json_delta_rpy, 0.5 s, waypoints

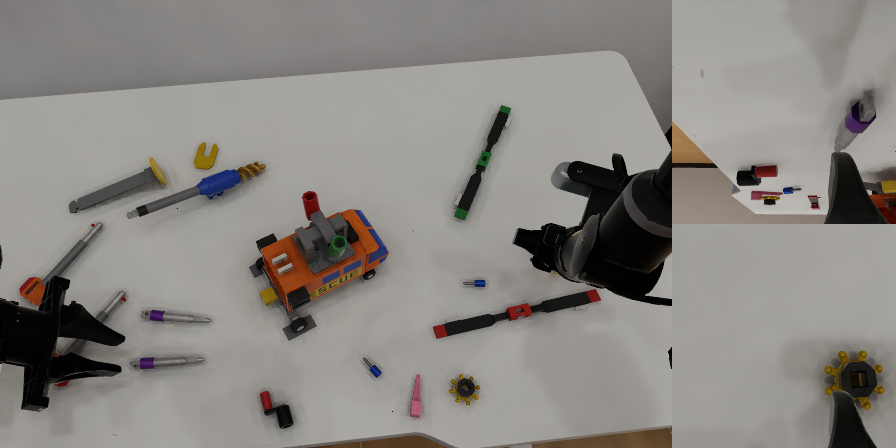R 334 -301 60, 44 -22 -87, -45 -89 0, 36. L 272 259 51, -4 -69 -72, 100 -3 -3, 30. Camera 19 24 718, 51 -6 -86, -11 -99 0

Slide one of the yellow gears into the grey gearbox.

{"right": {"position": {"x": 21.3, "y": -9.7, "z": -38.4}, "rotation": {"roll": -0.1, "pitch": -0.1, "yaw": 0.8}}, "left": {"position": {"x": 0.0, "y": 1.0, "z": -2.1}, "rotation": {"roll": 0.3, "pitch": 0.0, "yaw": 0.3}, "grip": 0.29}}
